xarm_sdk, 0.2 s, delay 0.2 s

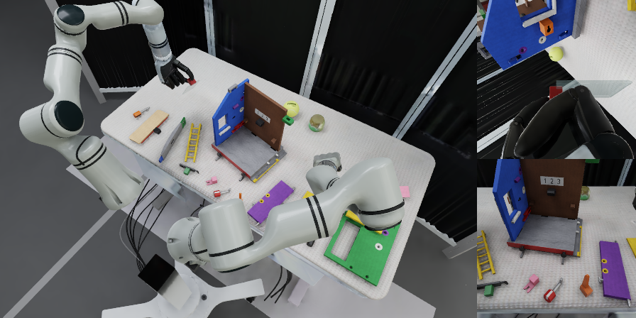R 420 -287 97, -27 -6 -96, 86 43 -27, 38, tips -18 93 114, -33 126 135, -29 87 77, -41 86 60, -60 81 54. L 472 282 203, 56 -72 -40, 12 55 -83, 15, tips 15 96 107, 40 110 135, 36 84 80, 48 85 63, 64 81 53. Camera -136 -338 976, 46 31 -83, 57 -82 0
right.set_servo_cartesian([420.2, -286.9, 97.3, -164.1, -3.8, 115.6])
right.set_gripper_position(313)
right.move_thumb(-17.6, 93.5, 114.4)
right.move_index(-32.7, 125.8, 135.2)
right.move_middle(-28.6, 86.8, 77.4)
right.move_ring(-40.9, 86.2, 60.0)
right.move_little(-59.8, 80.8, 54.3)
left.set_servo_cartesian([472.1, 281.5, 203.1, -115.9, 23.1, -152.8])
left.set_gripper_position(124)
left.move_thumb(15.0, 96.2, 107.2)
left.move_index(40.4, 109.7, 135.1)
left.move_middle(35.6, 84.5, 80.5)
left.move_ring(48.5, 85.2, 63.2)
left.move_little(64.0, 80.8, 53.0)

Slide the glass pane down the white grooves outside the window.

right.set_servo_cartesian([420.2, -286.7, 97.2, -164.1, -3.8, 115.6])
right.set_gripper_position(348)
right.move_thumb(-17.3, 94.1, 113.6)
right.move_index(-32.7, 125.7, 135.2)
right.move_middle(-28.6, 86.8, 77.3)
left.set_servo_cartesian([453.1, 224.5, 244.6, -102.6, 10.6, -147.3])
left.set_gripper_position(0)
left.move_index(40.4, 109.5, 135.1)
